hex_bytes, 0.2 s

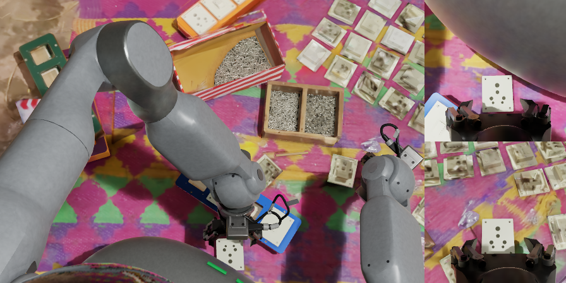R 420 1249 318, 30 91 28, 70 0 -72, 83. L 46 1237 145, 0 96 -28, -100 0 -3, 83. Camera 1304, 0 95 31, 100 0 0

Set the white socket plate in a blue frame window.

8008008008008008002457FA80485080080080022F
